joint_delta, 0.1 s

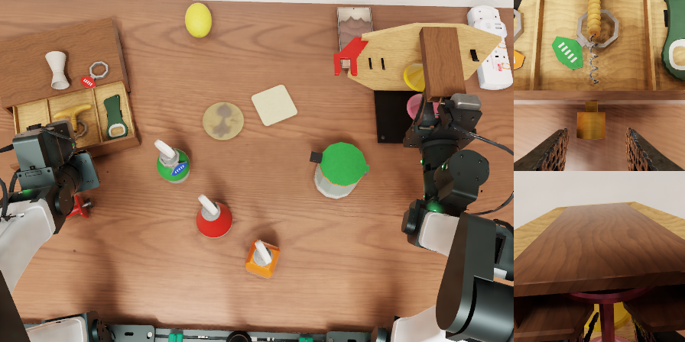R joints -15 100 28 73 -14 1, 433 -329 181, 100 -3 0, -3 -100 -1, 30. L joints 11 84 34 -5 -2 -5, 329 331 53, 56 17 -81, 30 -96 1, 40. Camera 47 -26 869, 32 1 -95, 3 -100 0

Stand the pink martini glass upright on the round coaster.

R500500500500500500499 L501448517430505509501
